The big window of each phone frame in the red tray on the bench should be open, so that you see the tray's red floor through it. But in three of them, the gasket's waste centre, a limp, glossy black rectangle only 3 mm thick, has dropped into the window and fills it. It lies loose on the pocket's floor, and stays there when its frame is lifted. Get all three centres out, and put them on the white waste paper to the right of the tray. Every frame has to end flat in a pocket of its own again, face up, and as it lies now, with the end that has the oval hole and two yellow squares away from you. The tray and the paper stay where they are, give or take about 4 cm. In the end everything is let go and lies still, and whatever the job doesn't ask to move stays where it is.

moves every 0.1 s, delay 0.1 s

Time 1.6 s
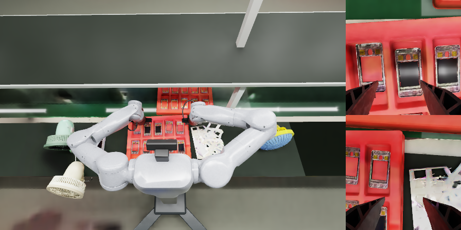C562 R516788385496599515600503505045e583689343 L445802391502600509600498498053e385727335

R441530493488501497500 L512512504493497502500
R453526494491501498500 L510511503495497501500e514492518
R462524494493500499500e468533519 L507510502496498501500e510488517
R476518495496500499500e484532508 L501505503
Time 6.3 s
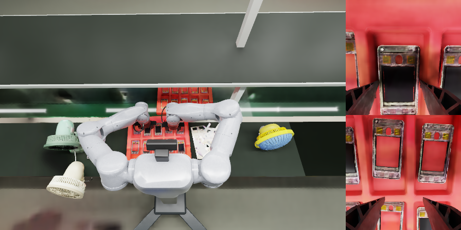C562 R493802381500600500600500502045e561702360 L449816389500600500600500504052e392724344

hold
L500500500500500500488
L500500500500500500488
L499500500500500500493
L499500500500500500493
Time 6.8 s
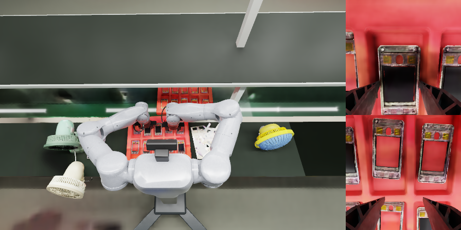C562 R493802381500600500600500502045e561702360 L449816389500600500600500504048e391724344

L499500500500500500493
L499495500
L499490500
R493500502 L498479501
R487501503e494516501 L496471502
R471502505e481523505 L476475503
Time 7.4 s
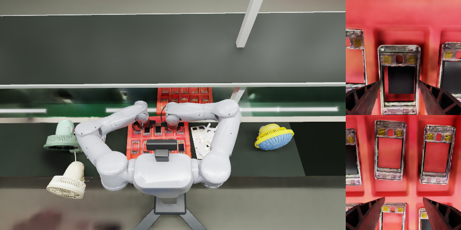C562 R491801383500600501600500502045e557704361 L447810389500600499600500504048e388721342

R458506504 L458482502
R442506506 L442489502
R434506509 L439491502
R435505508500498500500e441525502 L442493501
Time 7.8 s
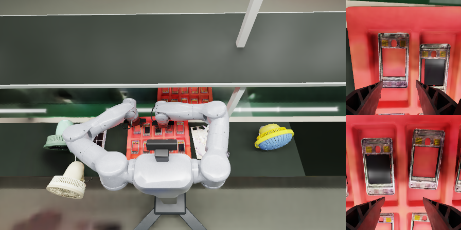C562 R471804386500600500600500501045e545711363 L427805388500600499600500503041e380716335

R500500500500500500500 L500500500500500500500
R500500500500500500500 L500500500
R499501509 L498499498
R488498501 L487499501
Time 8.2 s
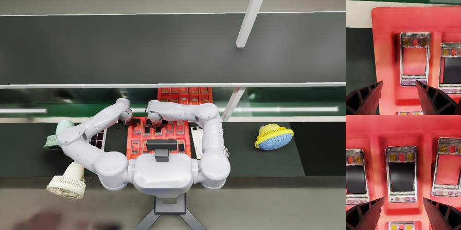C562 R465804388500600502600500502045e538715363 L421804388500600499600500503041e377714331

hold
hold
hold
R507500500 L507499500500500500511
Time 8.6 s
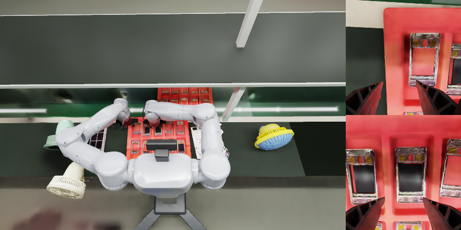C562 R464804388500600501600500503045e536715363 L421804388500600499600500503041e377714331

R512500500 L513500500500500500511
R525500501 L528501500501500500506
R535500502 L538502500
R543500503e539501493 L546502498500500499500
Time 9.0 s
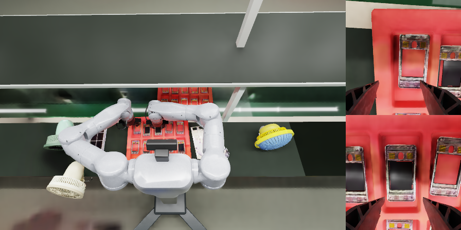C562 R472804388501600501600499503045e543715362 L430805389499600500600501504051e380716335

R545499502e540500490 L547503498
R538500499 L539507499
R531500500 L531511499500500500500
R521499501 L517511499
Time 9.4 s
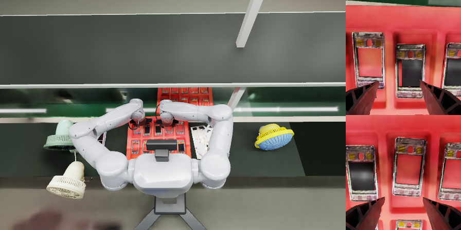C562 R487804388501600501600499503045e555714360 L446807389500600500600500505051e387719341

R515499502 L511509498e507499507
R507499501 L504506499e503496504
R503500501
hold
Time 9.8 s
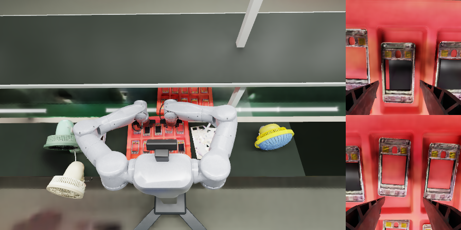C562 R491804388501600501600499503045e559713359 L448810388500600500600500505051e389720344

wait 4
L500503501
L499506501500501499500
L499509500
L498510498
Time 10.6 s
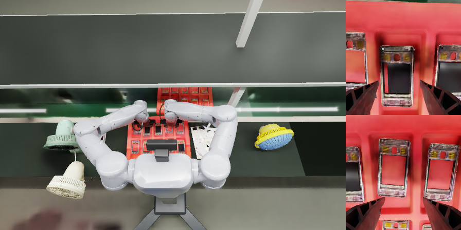C562 R491804388501600501600499503045e559713359 L448811389501600501600499505051e390720344

L499510498
L500509498
L500508498
L499507499
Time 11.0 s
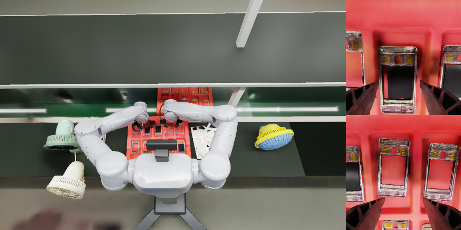C562 R491804388501600501600499503045e559713359 L448815389501600500600499505051e390722344

L499504499
L499502499
L499502499
L499502498
L499502498
L499502498
L499502498
L499502498
L500502499
L501502499
L502502499
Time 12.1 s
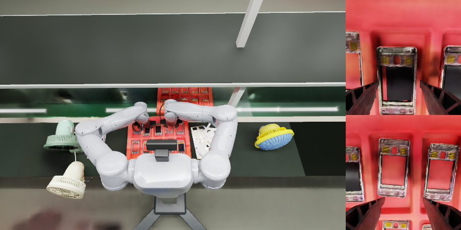C562 R491804388501600501600499503045e559713359 L448815389501600500600499504052e391722344

L503501499
L504501499
L504501499
L503501499
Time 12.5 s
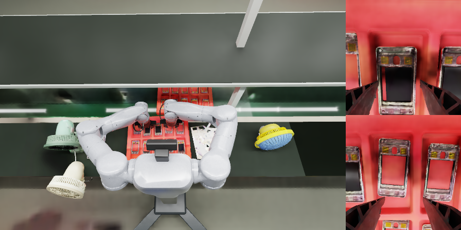C562 R491804388501600501600499503045e559713359 L449815390500600501600500504052e391722344

L502501499
L502501499
L502501499
L502501499
L502501499
L502501498
L502501498
L501499499
L501497498
L499498498
L497499498
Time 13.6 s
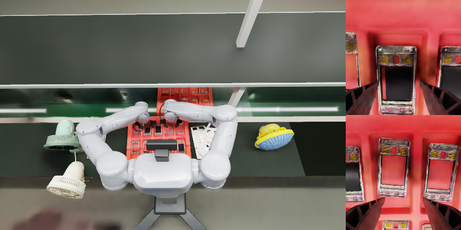C562 R491804388501600501600499503045e559713359 L449815389500600500600500504052e391722344

L497501499
L499502500
L500503500
L501504499
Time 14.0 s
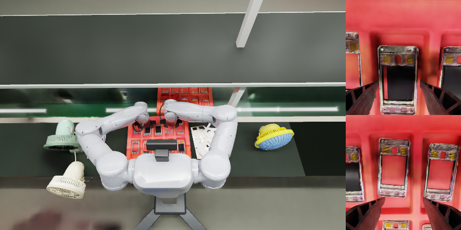C562 R491804388501600501600499503045e559713359 L449815390501600500600499505052e391722344

L501503498
L500503498
L500502498
L500502498
L500502498
L500502498
L500502498
L500502498
L500500497
L499498497
L498498497
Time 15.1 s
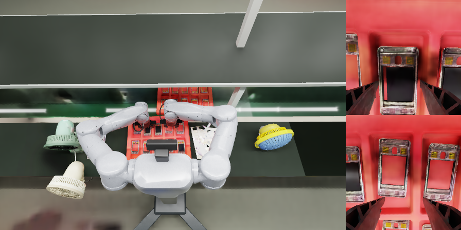C562 R491804388501600501600499503045e559713359 L449815389501600500600499504052e391722344

L497499499
L498501499
L499503499
L499504500
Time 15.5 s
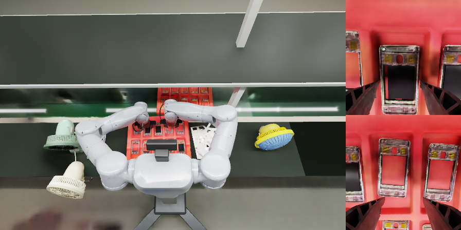C562 R491804388501600501600499503045e559713359 L449815389501600500600499505052e391722344

L499504499
L500503499
L499502499
L499501499
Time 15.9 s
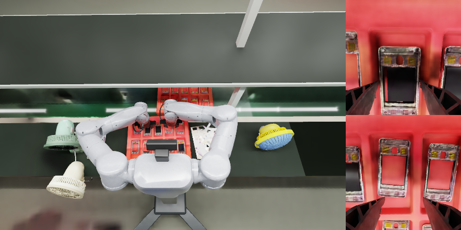C562 R491804388501600501600499503045e559713359 L449816389501600500600499505052e391722344

hold
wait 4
L500500499500500500489
L500500499500500500489
L500500500500500500492
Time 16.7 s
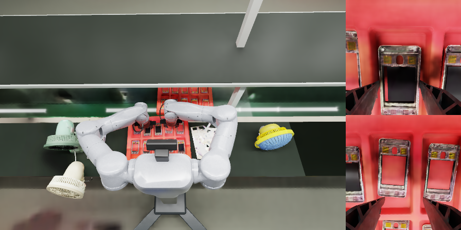C562 R491804388501600501600499503045e559713359 L448816389501600500600499504049e391723344

L500500500501500500493
L500500500501500500493
L500495500
L500490500
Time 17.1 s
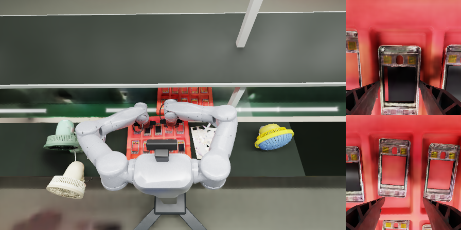C562 R491804388501600501600499503045e559713359 L448816389500600500600500504049e390722344

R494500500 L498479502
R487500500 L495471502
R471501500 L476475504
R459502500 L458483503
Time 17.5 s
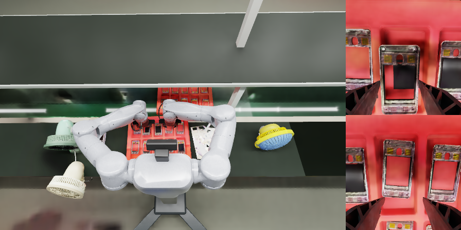C562 R486804389501600502600499502045e553714360 L445807388501600500600499503043e386718340

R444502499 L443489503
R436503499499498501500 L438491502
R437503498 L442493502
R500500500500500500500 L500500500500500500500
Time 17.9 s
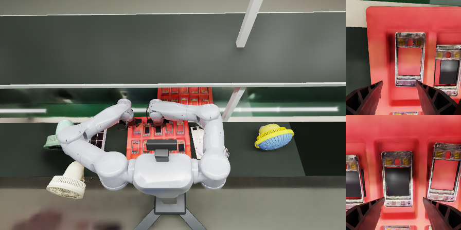C562 R464805390500600501600500503045e539716363 L421804388501600500600499503042e377713332

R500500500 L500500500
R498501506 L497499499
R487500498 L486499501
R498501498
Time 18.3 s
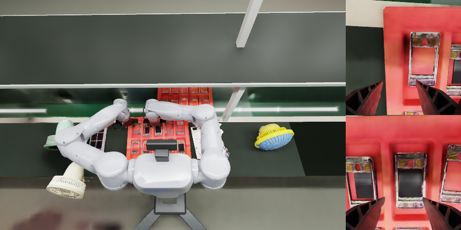C562 R464805390500600501600500503045e535717363 L421804388501600500600499503042e376712330

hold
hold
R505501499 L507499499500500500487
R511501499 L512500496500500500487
